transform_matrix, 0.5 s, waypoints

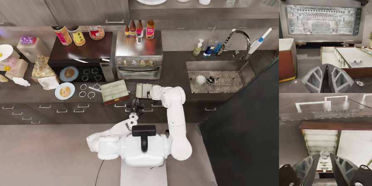R 510 -119 39, 47 -3 -88, 6 100 0, 20. L 462 48 29, 99 -13 -6, -13 -99 0, 0. Camera -128 20 1253, 47 0 -88, -1 -100 -1
right matrix: -0.878 0.060 0.474 0.510 0.054 0.998 -0.025 -0.119 -0.475 0.003 -0.880 0.039; gripper: 0.020
left matrix: 0.063 -0.134 0.989 0.462 -0.005 -0.991 -0.134 0.048 0.998 0.003 -0.063 0.029; gripper: 0.000

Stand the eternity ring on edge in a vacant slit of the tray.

right matrix: -0.879 0.060 0.473 0.510 0.055 0.998 -0.024 -0.118 -0.474 0.005 -0.881 0.033; gripper: 0.015
left matrix: 0.063 -0.120 0.991 0.462 -0.004 -0.993 -0.120 0.048 0.998 0.003 -0.063 0.026
